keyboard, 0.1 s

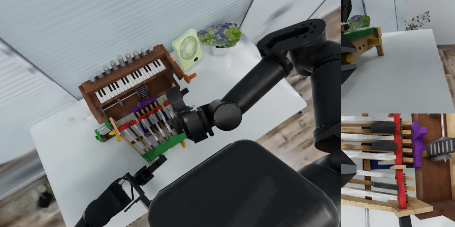R 20 721 201, -23 92 32, 87 5 49, 0. L -37 790 51, 69 36 63, -32 93 -18, 18. Camera 848, 0 95 31, 100 0 0

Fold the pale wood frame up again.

R> d13 r1 w4 L> x18
